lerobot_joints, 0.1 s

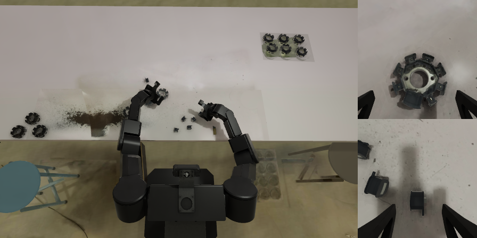R joints -34 23 29 -72 -37 39 66, 506 -139 52, 27 42 -87, 85 -53 0, 57. L joints 46 -14 -19 42 19 -40 -41, 642 165 56, 51 -44 -74, -67 -75 -1, 99. Camera 56 29 1194, 33 0 -94, 0 -100 1
{"right_j1.pos": -33.7, "right_j2.pos": 23.0, "right_j3.pos": 29.4, "right_j4.pos": -72.5, "right_j5.pos": -37.3, "right_j6.pos": 39.3, "right_j7.pos": 65.5, "right_grip.pos": 57, "left_j1.pos": 46.5, "left_j2.pos": -13.9, "left_j3.pos": -19.3, "left_j4.pos": 41.7, "left_j5.pos": 18.8, "left_j6.pos": -39.7, "left_j7.pos": -40.7, "left_grip.pos": 99}

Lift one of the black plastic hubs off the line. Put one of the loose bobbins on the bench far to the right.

{"right_j1.pos": -33.4, "right_j2.pos": 22.3, "right_j3.pos": 30.0, "right_j4.pos": -70.5, "right_j5.pos": -36.0, "right_j6.pos": 39.2, "right_j7.pos": 64.0, "right_grip.pos": 57, "left_j1.pos": 46.9, "left_j2.pos": -13.0, "left_j3.pos": -20.1, "left_j4.pos": 38.2, "left_j5.pos": 17.5, "left_j6.pos": -39.6, "left_j7.pos": -38.2, "left_grip.pos": 99}
